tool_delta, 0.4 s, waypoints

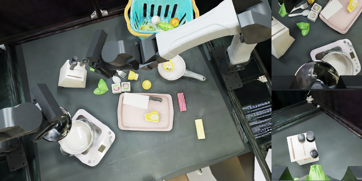R -138 616 228, -84 51 19, 26 7 96, 33. L -265 551 21, 33 91 23, 58 0 -82, 22. Camera 723, 0 97 22, 100 0 0

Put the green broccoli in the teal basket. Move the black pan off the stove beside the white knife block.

R532616388500482493490 L440402575518499458489
